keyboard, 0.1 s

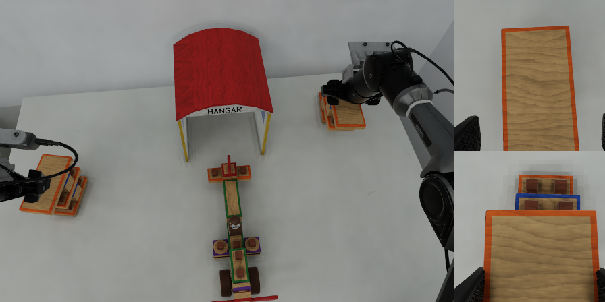R 273 645 520, 0 90 44, 100 1 0, 63. L -374 598 285, 6 87 48, 99 0 -11, 74. Camera 772, 0 86 51, 100 0 0

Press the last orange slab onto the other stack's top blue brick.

R> d1 w2 x41
